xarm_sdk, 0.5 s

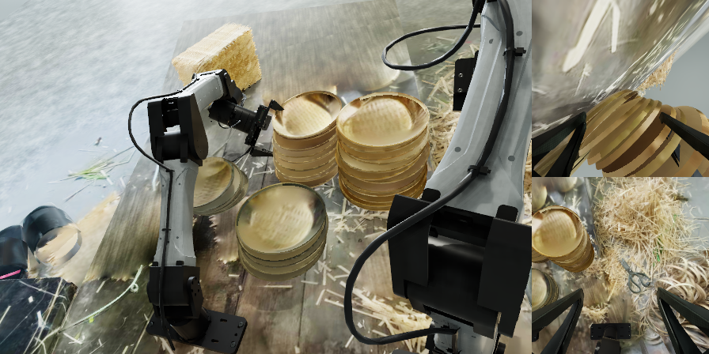R 271 -276 308, 48 -1 -88, 0 -100 1, 98. L 486 185 56, 6 -84 -54, 67 -37 64, 98. Camera -244 -216 702, 61 42 -67, 32 -91 -27
right.set_servo_cartesian([271.4, -275.6, 307.9, 179.2, -28.6, 0.3])
right.set_gripper_position(850)
left.set_servo_cartesian([485.5, 184.7, 56.4, 130.2, 32.7, 28.4])
left.set_gripper_position(850)

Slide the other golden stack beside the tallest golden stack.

right.set_servo_cartesian([271.5, -275.6, 308.0, 179.2, -28.7, 0.3])
left.set_servo_cartesian([477.1, 169.4, 54.1, 129.8, 33.6, 25.5])
